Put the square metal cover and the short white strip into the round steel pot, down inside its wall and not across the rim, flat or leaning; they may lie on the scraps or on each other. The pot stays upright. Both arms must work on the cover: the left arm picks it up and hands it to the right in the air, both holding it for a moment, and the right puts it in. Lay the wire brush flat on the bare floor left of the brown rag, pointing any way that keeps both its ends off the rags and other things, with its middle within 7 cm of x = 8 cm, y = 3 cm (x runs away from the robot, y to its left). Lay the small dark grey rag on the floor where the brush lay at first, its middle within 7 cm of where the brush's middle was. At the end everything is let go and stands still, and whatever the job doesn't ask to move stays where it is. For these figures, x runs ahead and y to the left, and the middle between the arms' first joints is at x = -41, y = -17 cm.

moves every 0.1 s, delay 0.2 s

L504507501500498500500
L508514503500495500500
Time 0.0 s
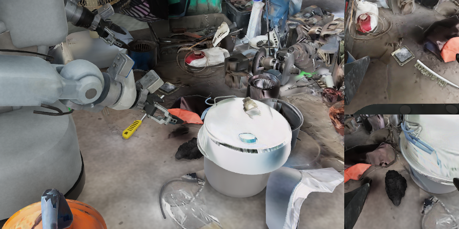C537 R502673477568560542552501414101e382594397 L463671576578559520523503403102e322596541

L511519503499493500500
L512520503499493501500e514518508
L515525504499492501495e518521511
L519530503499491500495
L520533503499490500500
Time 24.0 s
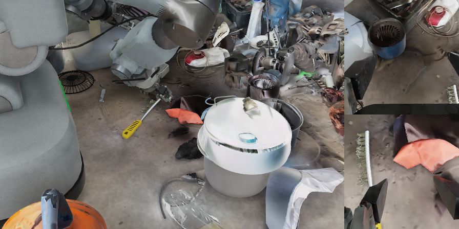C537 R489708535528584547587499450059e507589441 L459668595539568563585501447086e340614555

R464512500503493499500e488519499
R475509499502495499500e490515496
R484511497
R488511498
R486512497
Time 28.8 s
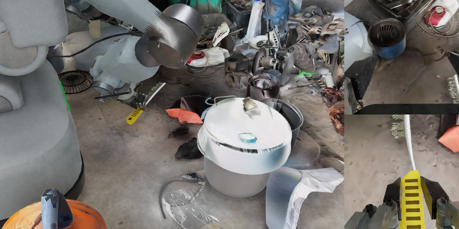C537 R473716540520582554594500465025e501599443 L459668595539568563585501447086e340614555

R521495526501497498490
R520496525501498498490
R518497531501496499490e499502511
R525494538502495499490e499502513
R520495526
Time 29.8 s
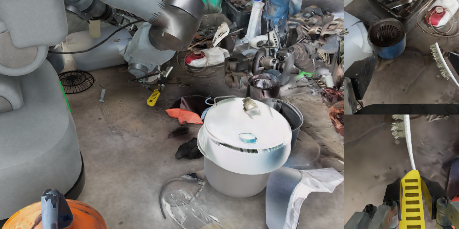C537 R488715568511582557598501480025e501598457 L459668595539568563585501447086e340614555

R514520521501498500490
R514518519
R512516511
R506518503e485515503
R502513501e487514499
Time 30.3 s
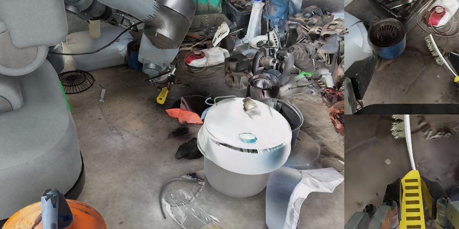C537 R495723576510581557599500483025e497602465 L459668595539568563585501447086e340614555

R502506502
R503501504501500500520
R502500502501500499520
R502499502500500499516
R500498503501499500505
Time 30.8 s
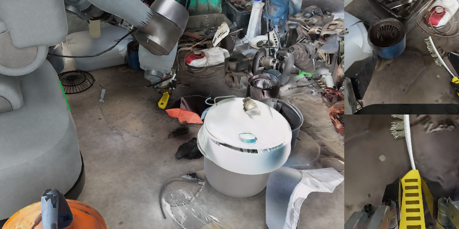C537 R495727576510581557599500483039e493605465 L459668595539568563585501447086e340614555

R500497504
R503498503
R502498502
R501476502
R500454502
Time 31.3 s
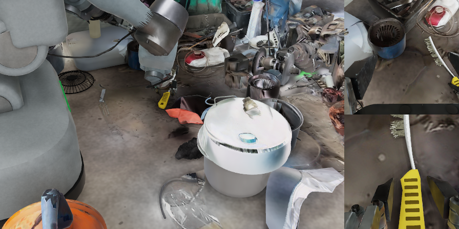C537 R495727576510581558599500484043e494605464 L459668595539568563585501447086e340614555

R499463505e511492482
R495485505e500502491
R493500499
R498501499
hold
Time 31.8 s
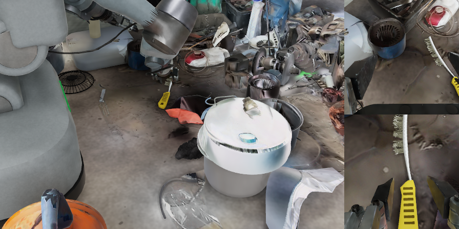C537 R495715576510581558599499484043e497602460 L459668595539568563585501447086e340614555

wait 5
R488501499
R476501499501498499500
R464501500502496500500
R461501499502496500500
R471501498502497500500e489513491
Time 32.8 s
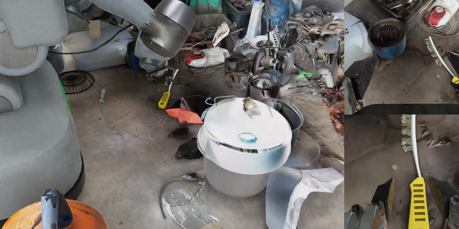C537 R488715577509580560599499486043e496604458 L459668595539568563585501447086e340614555

R470501499502497501500e487515490
R467501499502498501500
R460500500502497500500
R471500500502497500500
R470500501502497501500
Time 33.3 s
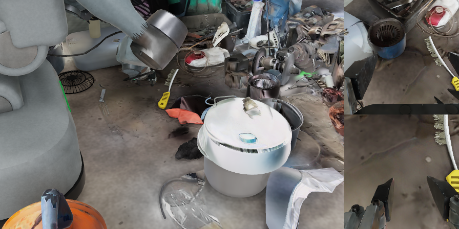C537 R471716575506578563600499491043e490610455 L459668595539568563585501447086e340614555

R467500500502497500500e485513494
R458500500502496500500e481516492
R470500500502498501500
R474499501502498501495
R469499501502497500495
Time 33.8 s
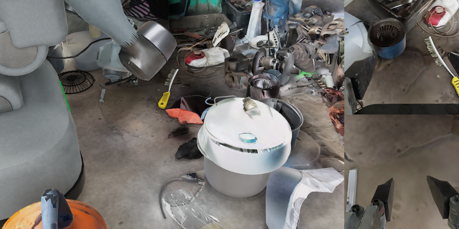C537 R457717575503576565600500496043e484615454 L459668595539568563585501447086e340614555

R460500500502496500500
R470500500502497500500e484511495
R479505500e483511494
R484510499
R486511499500499501500
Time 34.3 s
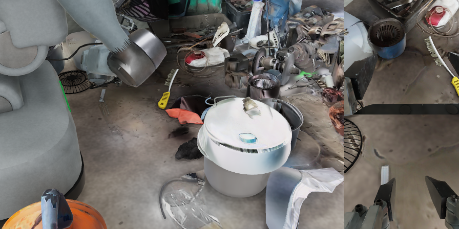C537 R444718575501574568600499500039e479619453 L459668595539568563585501447086e340614555

R489508500
R491507499e488506498
R492506500e487507497
R493505500
R495504501
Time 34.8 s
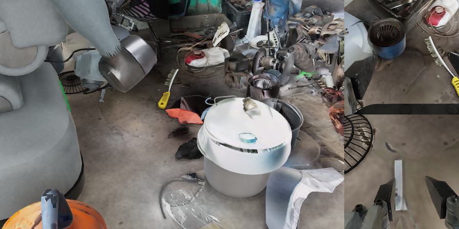C537 R438722574499574568600500502039e473622453 L459668595539568563585501447086e340614555

R494504501501500499500
R494504501
R495503499
R498501500e496502497
Re496502497
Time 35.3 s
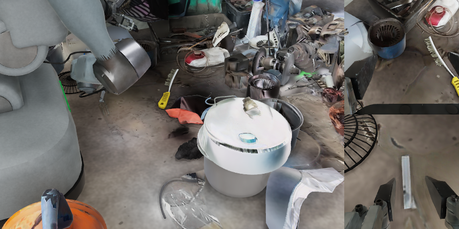C537 R436724574500573568600499501039e470623453 L459668595539568563585501447086e340614555

hold
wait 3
R500501500
R500503500
R499504501
R497504502
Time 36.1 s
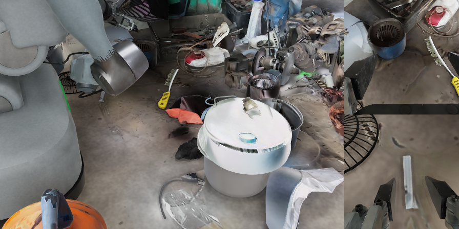C537 R436725574500573568600499501039e469624452 L459668595539568563585501447086e340614555

R496505502
R496507502500501501500e488505498
R497505501e487506497
R497502501500501501461
R500500502501500500461
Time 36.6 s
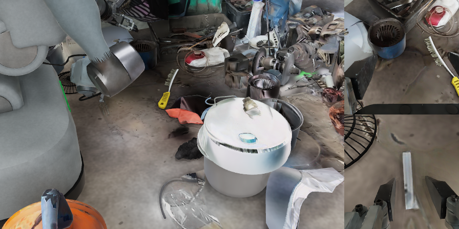C537 R435727574500573568600500500039e467625453 L459668595539568563585501447086e340614555

R499499501501500500474
R498499501500500500491
R498499501500500500491
R499499501500500500491
hold
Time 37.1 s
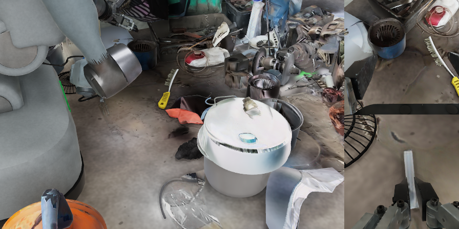C537 R435728575500573568600499500010e466625451 L459668595539568563585501447086e340614555

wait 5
R504491498
R507483495
R516475492500501500491
R520471491500502500491
R527474493500506500491e505497477
R530480494500510501491e499499480
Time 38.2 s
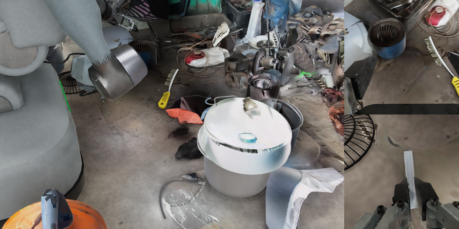C537 R440719571501574567600499499010e469624446 L459668595539568563585501447086e340614555

R531484492499511501491
R520490494499507500491
R521489496499507501491
R527489492499510501491
R537487492499511500491
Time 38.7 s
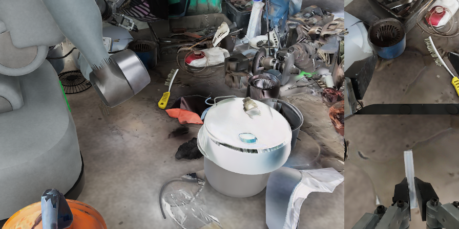C537 R455711568513575565598500481010e471623439 L459668595539568563585501447086e340614555

R521492494499507501491
R523490495499508500491
R528489492498510501491
R534487492499511501491
R524491495499508500491e508496499
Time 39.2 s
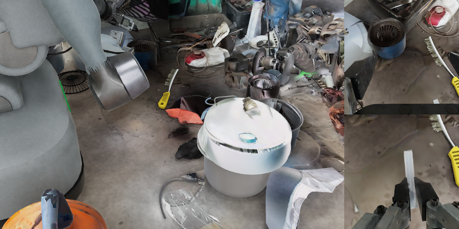C537 R468706565521577560594500466010e471622436 L459668595539568563585501447086e340614555

R522493494499507500491e510495500
R529490493499509500491
R536488491498511500491
R525491494499507500491
R523493494499507500491
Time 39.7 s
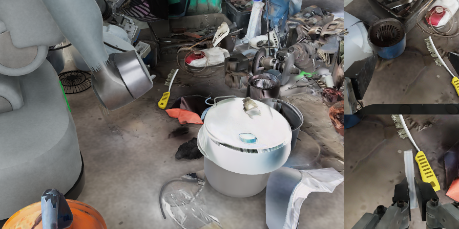C537 R482701561531579553587499450010e473621435 L459668595539568563585501447086e340614555

R530493490498510501491e512494501
R536490490499511501491e515492501
R527491494500507499491
R525494492499507499491
R529494489498509500491
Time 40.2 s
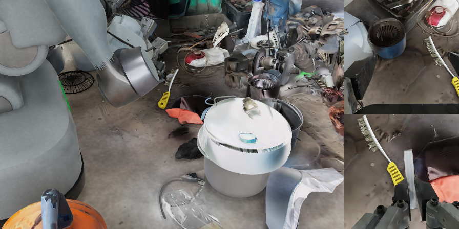C537 R496697558538580547579499438010e476619435 L459668595539568563585501447086e340614555

R536492488498511500491e512493503
R525495493499508500491e515492503
R527495492499507499491
R530498487498509501491
R539495485498511500491
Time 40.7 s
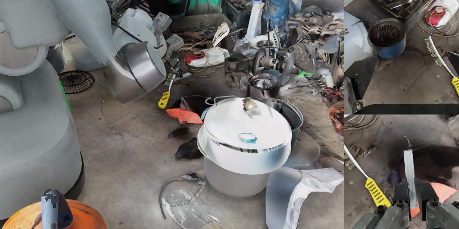C537 R508694554543581539568498427010e480617436 L459668595539568563585501447086e340614555

R528496490499507499491
R525498490499507500491e511493502
R530498487498509501491e513491504
R540495485498510499491
R527497490499507499491
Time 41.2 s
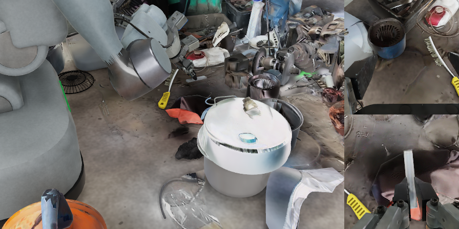C537 R522692548548583529556497417010e482616437 L459668595539568563585501447086e340614555

R526497490499508500491
R530497488498510501491
R538494486498511500491e512492508
R526496490499507500491e512491505
R527496490499507499491
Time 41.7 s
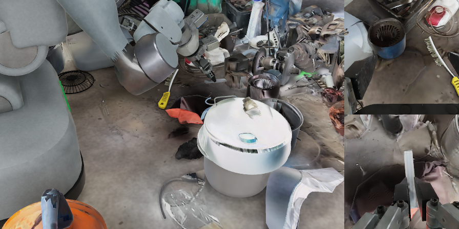C537 R538689542551584519541495409010e486613440 L459668595539568563585501447086e340614555

R531498486498509500491
R537496485498511500491
R526496490499508500491
R525498489499507500491
R530498486498508500491e511491508
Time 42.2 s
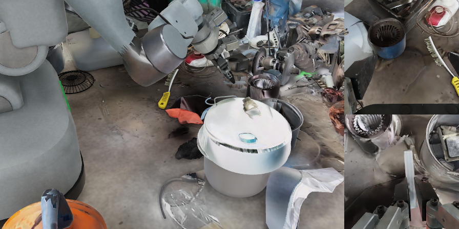C537 R551688537553584510528493404010e490610444 L459668595539568563585501447086e340614555

R538496483498510500491e513488510
R527497489499507500491
R523502486499505500491
R526506481499504500491
R531506478499504500491
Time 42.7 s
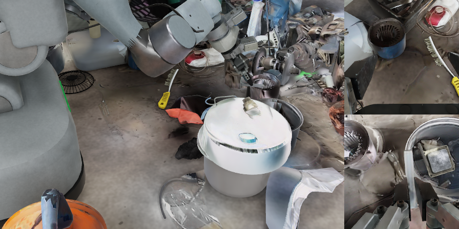C537 R563687532553585502517492402010e493607447 L459668595539568563585501447086e340614555

R524505481499503500491
R518505484
R516506485
R516506484
R513504487e507492496
